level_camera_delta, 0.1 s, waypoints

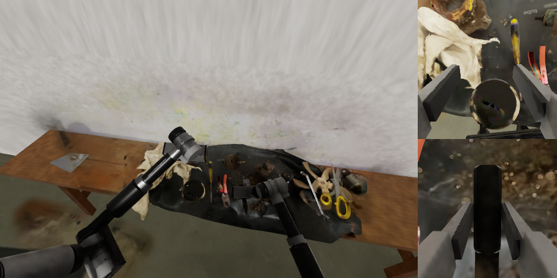R 169 777 463, -1 86 50, 100 0 3, 23. L -78 604 511, 4 90 43, 100 1 -9, 48. Base. Camera 804, 0 68 73, 100 0 0

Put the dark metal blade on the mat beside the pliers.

R501505500500499499513 L500500500500500500499 B500500500
